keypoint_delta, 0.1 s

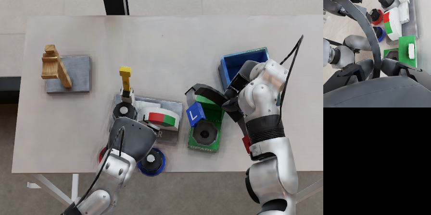R 133 891 324, -66 61 -43, 8 63 77, 9, tips -23 79 126, -23 96 123, -56 47 56. L -47 945 240, 1 100 0, 59 -1 81, 53, tips 14 46 127, 13 108 132, 44 34 51. Camera 1029, 0 94 34, 100 0 0

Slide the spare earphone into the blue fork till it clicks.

R500500500501506507500494493t500500500i500500500 L501506497502500507494501496
